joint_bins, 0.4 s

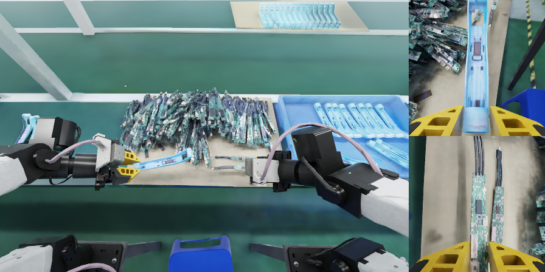R joints 22 71 26 -13 -20 -68, 232 -151 56, 34 52 -79, 92 0 40, 14. L joints 5 74 32 -36 59 75, 215 186 106, 18 -84 -51, -98 -22 1, 20. Camera 57 -1 559, 49 1 -87, 2 -100 -1

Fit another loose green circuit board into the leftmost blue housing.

133 124 168 81 132 127 0 128 128 128 128 128 128 22
